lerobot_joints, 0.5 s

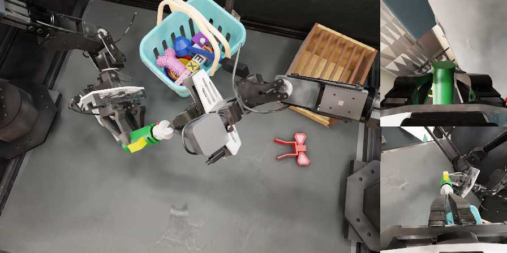R joints -12 4 19 54 32 -110, 20 42 202, -29 75 -60, 60 63 49, 9. L joints 36 7 46 -78 76 -91, -8 120 143, -79 -55 -28, 53 -37 -76, 38. Camera -115 -29 700, 28 8 -96, 24 -97 -1
{"right_j1.pos": -12.1, "right_j2.pos": 3.8, "right_j3.pos": 19.1, "right_j4.pos": 54.2, "right_j5.pos": 32.0, "right_j6.pos": -109.6, "right_grip.pos": 13, "left_j1.pos": 35.7, "left_j2.pos": 6.8, "left_j3.pos": 45.9, "left_j4.pos": -78.5, "left_j5.pos": 76.1, "left_j6.pos": -90.6, "left_grip.pos": 54}

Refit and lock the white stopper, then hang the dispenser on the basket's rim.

{"right_j1.pos": -12.3, "right_j2.pos": 3.0, "right_j3.pos": 19.5, "right_j4.pos": 53.9, "right_j5.pos": 32.0, "right_j6.pos": -109.7, "right_grip.pos": 0, "left_j1.pos": 35.7, "left_j2.pos": 6.8, "left_j3.pos": 45.9, "left_j4.pos": -78.5, "left_j5.pos": 76.1, "left_j6.pos": -90.6, "left_grip.pos": 0}
